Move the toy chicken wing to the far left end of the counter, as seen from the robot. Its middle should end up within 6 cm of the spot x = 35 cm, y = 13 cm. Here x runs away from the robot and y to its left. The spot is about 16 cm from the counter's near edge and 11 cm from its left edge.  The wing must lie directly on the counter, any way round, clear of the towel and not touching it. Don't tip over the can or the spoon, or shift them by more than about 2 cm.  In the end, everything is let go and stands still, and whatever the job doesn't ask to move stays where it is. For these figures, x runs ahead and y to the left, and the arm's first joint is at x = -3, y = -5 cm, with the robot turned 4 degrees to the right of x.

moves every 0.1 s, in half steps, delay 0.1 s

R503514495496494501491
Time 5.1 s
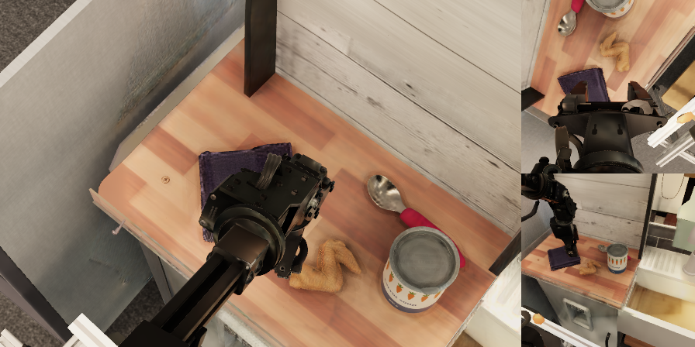C565 R508676317506598518482519403051

R509520494492486502491
R512542489486480503495
R513556485484478504500
R509556487483478504500
R508548490480476503500
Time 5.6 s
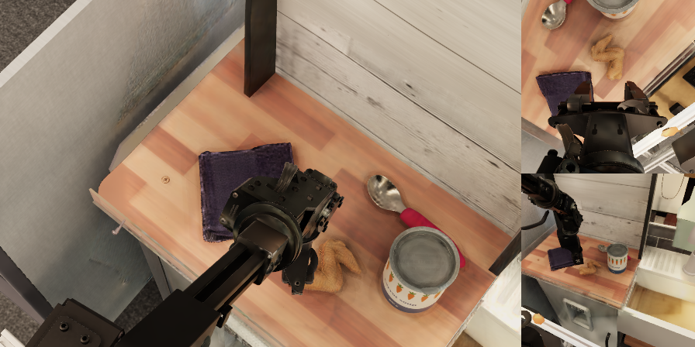C565 R509686314501600509498509400042

R508534498486482501500
R506522501492490500500
R507506504498494499500
R506498507
R506494507
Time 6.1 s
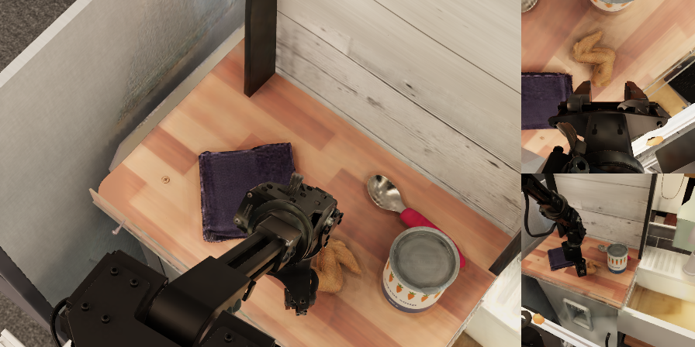C565 R508694311498600497508498400042

R506494507
R506492507
R506494507
R503496505
R503496503
hold
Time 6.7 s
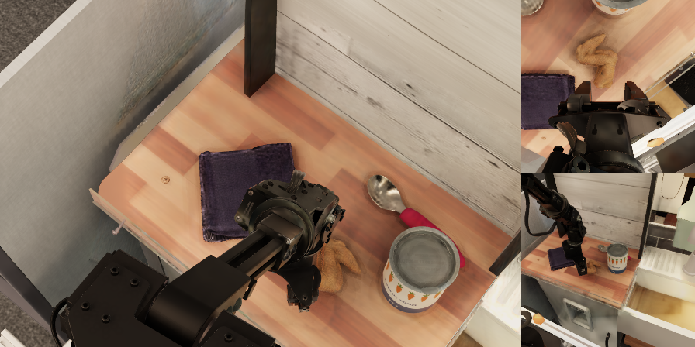C565 R509693312499600498509498400042

hold
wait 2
R503510503
R508520506
R507530504
R504534499
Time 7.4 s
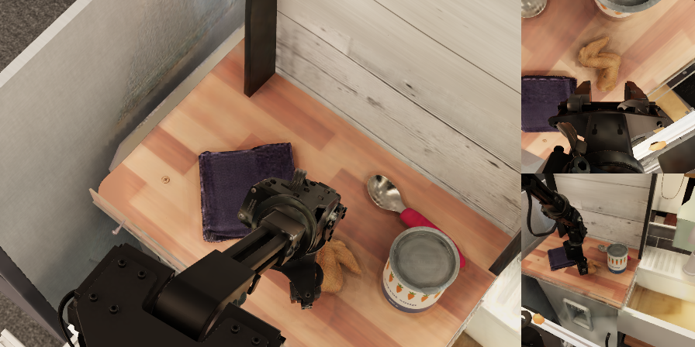C565 R510696313499600499510499400042

R501528498
R501522496
R501512496500502500469
R501506496500502500469
R501504498500502500481
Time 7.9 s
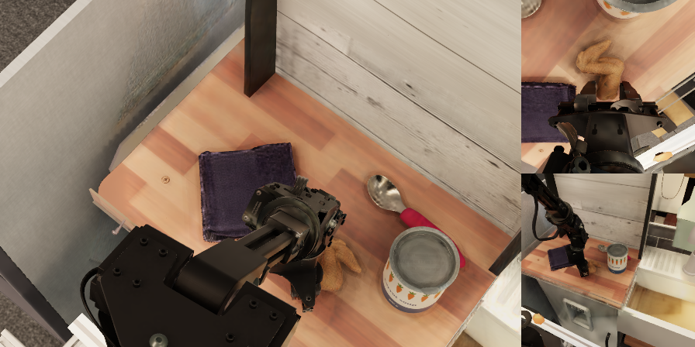C565 R510700314499600499510499400026

R502502500500502500489
R501502498500502500489
R501504498498500500489
R502484500
R501466498
R495454497
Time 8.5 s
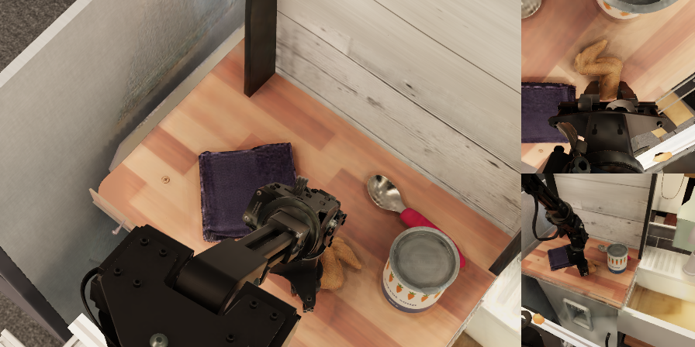C565 R510699313499600498510498401022

R495446503
R495466503
R497484505
R499494502
R499494502
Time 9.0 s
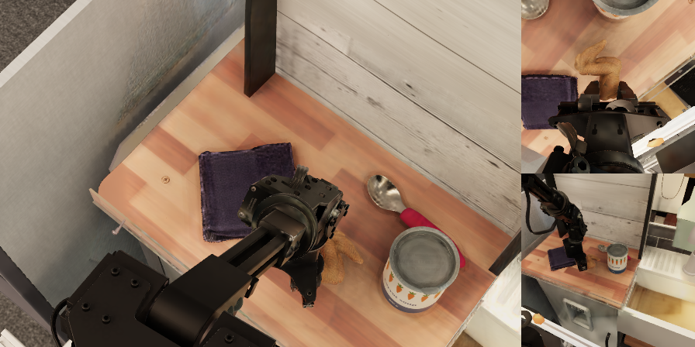C565 R510693313499600498509498400022

R499494502
R499494502
R499496502
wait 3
R491496515500502500490
R483492531
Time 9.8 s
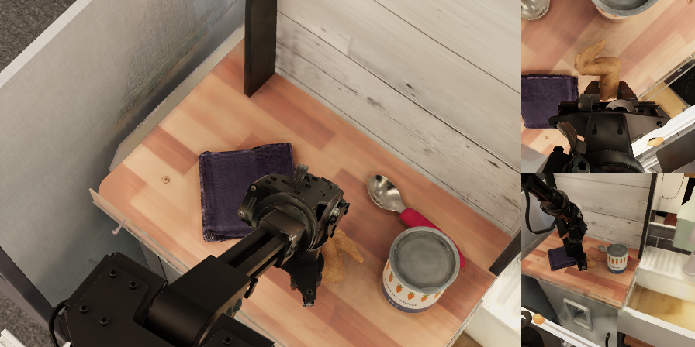C565 R510692313499600498508498400022

R467488560502502500490
R449488578
R440492593500498500490
R437500596499500502490
R438506598499500502490
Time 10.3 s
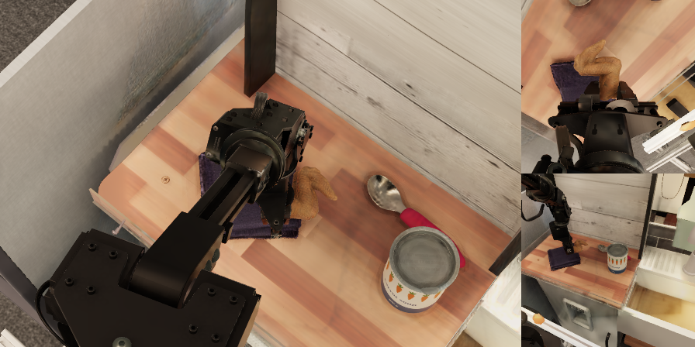C565 R501687333500600500502500400022

R439512595498500500490
R443520586498500500490
R449524576498502500490
R459530561
R467534549498502500490
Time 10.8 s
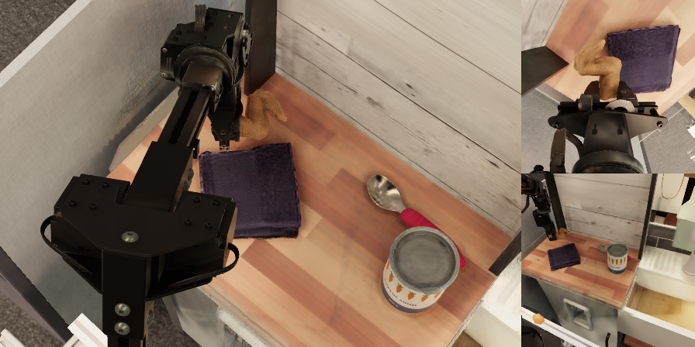C565 R490689353500600501499501400022

R480534528
R487534514
R491522504
R494512501
R496508501
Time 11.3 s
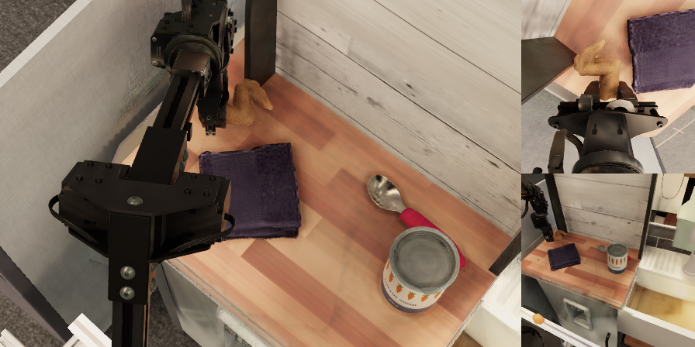C565 R487694358500600499498499400022

R496506501
R496506499
R496504501
hold
hold
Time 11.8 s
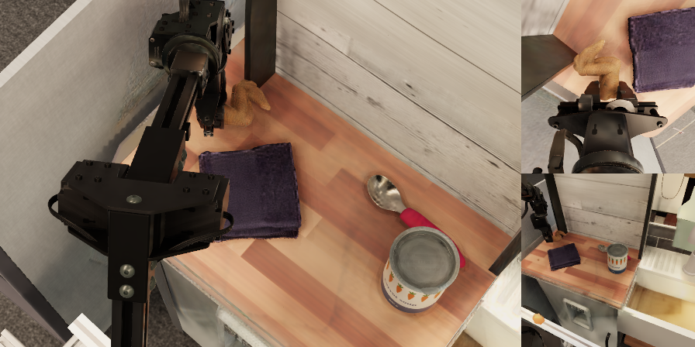C565 R487695358500600498498498400022

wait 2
R500508498
R497518497
R496524499
R496526499
R497522497
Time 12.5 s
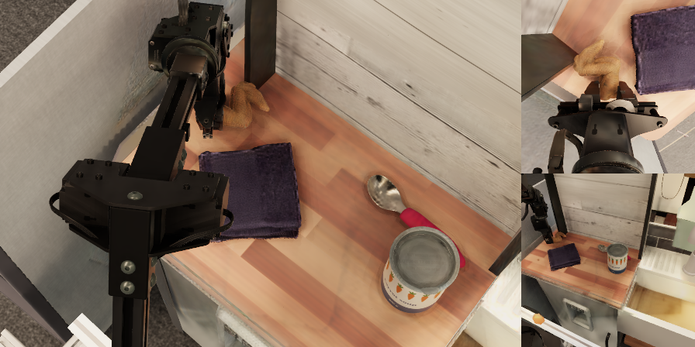C565 R486698359500600499498499400021

R498518499
R500510498500500500514
R501506498500500500513
R502502500500500500509
hold
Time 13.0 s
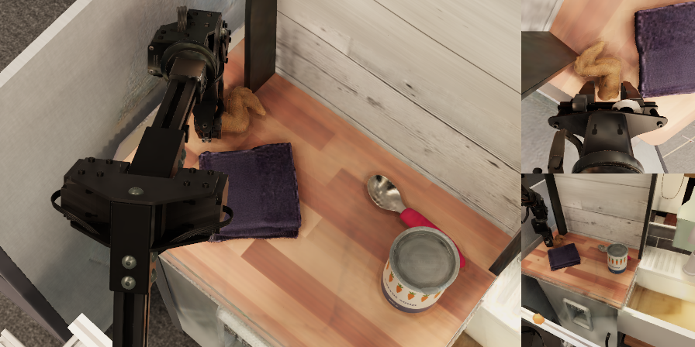C565 R486699359500600500498500400033

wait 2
R501486498
R500468500
R498446492
R498424484
R497426478
R495442472
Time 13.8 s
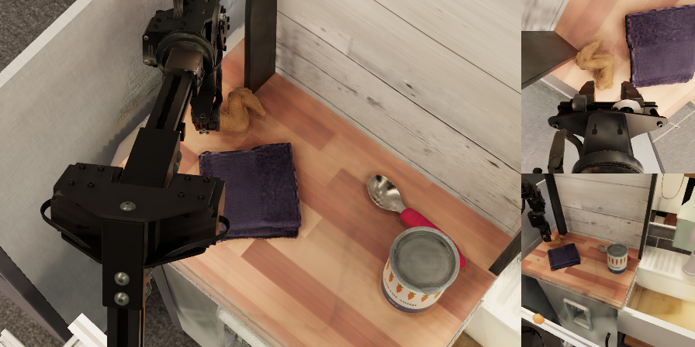C565 R486688356500600500498500400033

R497468480
R498488492
R497496497
R497498497
R500496498
R500496498
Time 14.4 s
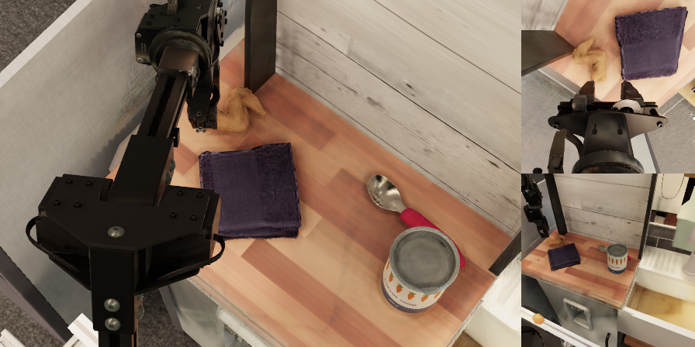C565 R486685354500600500498500400033

R498496499
hold
hold
hold
hold
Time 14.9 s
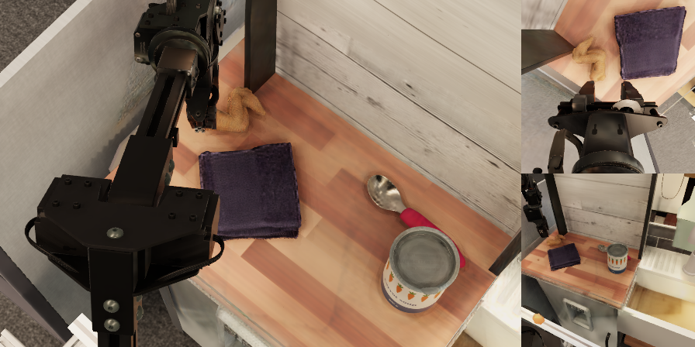C565 R485685354500600500498500400033

hold
hold
hold
hold
hold
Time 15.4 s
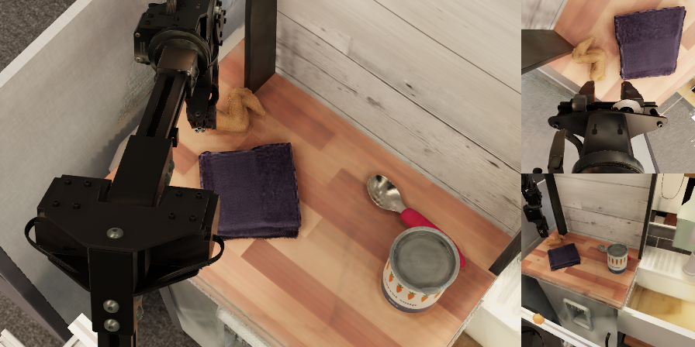C565 R485685354500600500498500400033

hold
hold
hold
hold
hold
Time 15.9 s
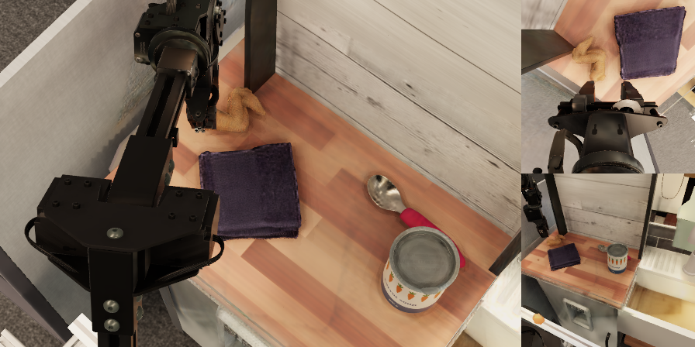C565 R485685354500600500498500400033

done
